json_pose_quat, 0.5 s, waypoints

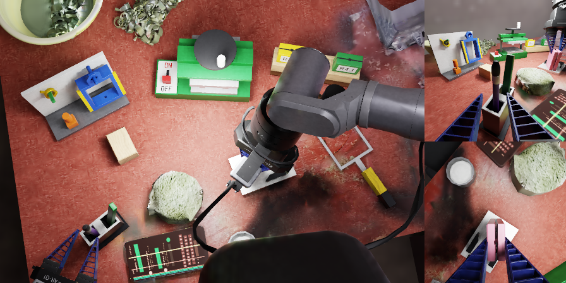R 317 -65 83, -27 25 -93, 67 74 0, 26. L 216 271 87, 88 -48 -6, -48 -88 2, 40. Camera 133 36 1120, 23 -3 -97, -12 -99 0
{"right": {"position": [0.317, -0.065, 0.083], "rotation": [0.174, -0.355, -0.916, -0.068], "gripper": 0.026}, "left": {"position": [0.216, 0.271, 0.087], "rotation": [0.178, 0.708, -0.171, 0.662], "gripper": 0.040}}

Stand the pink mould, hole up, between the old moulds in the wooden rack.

{"right": {"position": [0.318, -0.067, 0.107], "rotation": [0.174, -0.359, -0.915, -0.066], "gripper": 0.000}, "left": {"position": [0.189, 0.286, 0.093], "rotation": [0.177, 0.708, -0.171, 0.661]}}
